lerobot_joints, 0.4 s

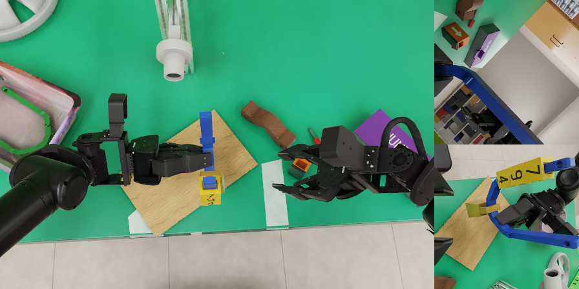R joints -38 -67 51 -122 -48 36 34, 418 -123 209, 20 75 -63, 97 -25 1, 52. L joints -54 38 -89 -68 95 9 -58, 467 16 160, 1 -100 0, -71 -1 70, 12. Camera 207 4 978, 33 -1 -94, -4 -100 0
{"right_j1.pos": -38.2, "right_j2.pos": -66.6, "right_j3.pos": 50.5, "right_j4.pos": -122.5, "right_j5.pos": -48.4, "right_j6.pos": 36.1, "right_j7.pos": 34.2, "right_grip.pos": 48, "left_j1.pos": -54.4, "left_j2.pos": 37.5, "left_j3.pos": -89.0, "left_j4.pos": -68.4, "left_j5.pos": 95.1, "left_j6.pos": 9.2, "left_j7.pos": -58.0, "left_grip.pos": 11}

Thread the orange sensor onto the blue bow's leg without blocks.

{"right_j1.pos": -32.9, "right_j2.pos": -68.2, "right_j3.pos": 51.4, "right_j4.pos": -117.9, "right_j5.pos": -47.6, "right_j6.pos": 30.5, "right_j7.pos": 30.5, "right_grip.pos": 53, "left_j1.pos": -54.4, "left_j2.pos": 37.5, "left_j3.pos": -89.0, "left_j4.pos": -68.4, "left_j5.pos": 95.1, "left_j6.pos": 9.2, "left_j7.pos": -58.0, "left_grip.pos": 0}
